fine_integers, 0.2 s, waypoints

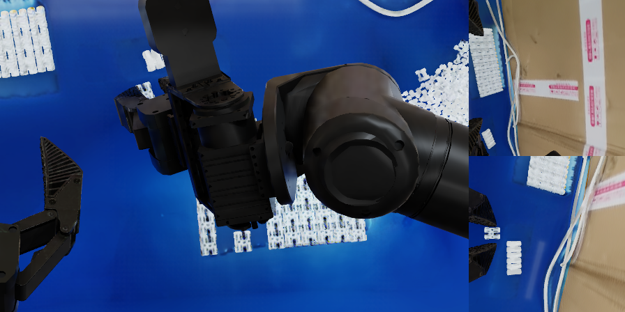R 317 69 36, 41 9 -91, 21 -98 0, 23. L 274 226 200, 81 -13 -58, -16 -99 -1, 95. Camera 158 180 847, 10 -22 -97, -14 -97 21
31675,6947,3567,-30058,-3225,-6602,2269,27403,22628,20033,27220,-2236,14088,9460

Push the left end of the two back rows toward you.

31647,6900,3759,-30036,-3231,-6615,2232,27403,22628,20033,27220,-2236,14088,9460
